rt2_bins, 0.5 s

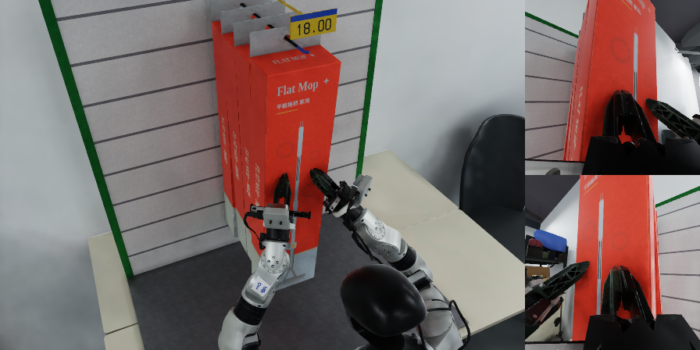R 340 -25 502, 61 47 64, 59 -81 2, 0. L 338 47 511, 63 -41 66, -53 -85 -2, 0. Camera -360 359 1104, 74 -28 -61, -38 -93 -3

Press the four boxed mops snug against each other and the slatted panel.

0 122 128 128 128 128 128 255 122 128 128 127 128 128 255
